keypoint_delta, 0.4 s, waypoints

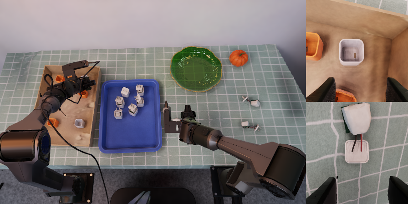R 141 817 228, 16 91 38, -6 -37 93, 43. L -305 816 402, 1 84 54, 98 -10 15, 46. Camera 900, 0 93 36, 100 0 0

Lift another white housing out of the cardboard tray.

R500500500500501496500498504 L493509512491506493500502494
